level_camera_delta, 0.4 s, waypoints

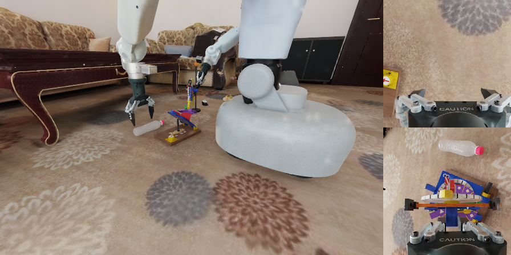R 28 196 1075, -40 74 -53, 20 64 74, 22. L -213 263 650, 0 100 0, -51 0 -86, 100. Camera 474, 0 41 91, 100 0 0

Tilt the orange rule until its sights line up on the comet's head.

R501500501505499499478 L500500500500500500501
